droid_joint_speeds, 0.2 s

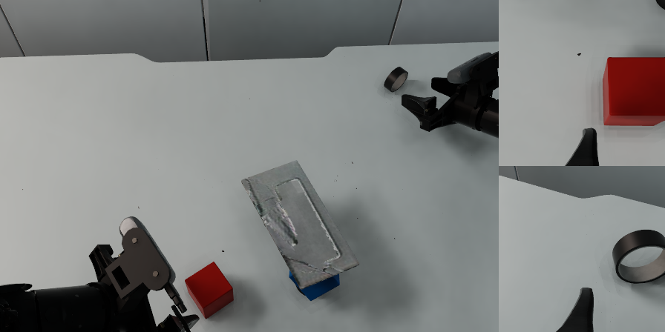R joints -24 143 -89 -75 -50 43, 574 -351 48, 78 49 -38, 52 -86 -5, 74. L joints -33 91 -20 48 -22 -26, 213 91 86, 33 -55 -77, -85 -52 0, 72. Camera 8 7 667, 57 -4 -82, -7 -100 0

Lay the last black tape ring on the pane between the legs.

[-0.04, 0.21, -0.26, -0.08, -0.11, -0.01, 0.26, 0.00, 0.00, 0.00, 0.00, 0.00, 0.00, 0.27]
